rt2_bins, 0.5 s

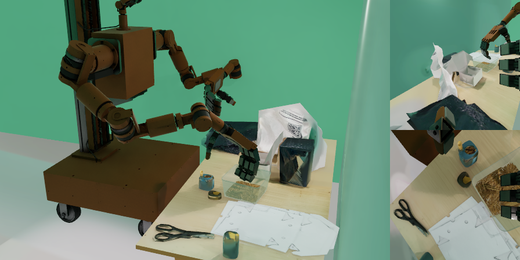R 525 -174 171, -55 -44 -71, -83 21 52, 114, tips -129 -31 147, -224 -161 111, -201 -193 108, -173 -218 95. L 411 432 268, 93 2 -36, 15 -93 32, 121, tips -131 38 143, -217 178 106, -192 209 104, -162 233 93. Camera 982 -1742 915, -32 88 -34, 94 34 0

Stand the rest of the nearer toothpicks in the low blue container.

0 128 125 112 127 129 132 1 128 128 128 128 128 128 128 128 128 128 128 128 128 128 128 128 128 128 0 128 128 128 128 128 128 128 128 128 128 128 128
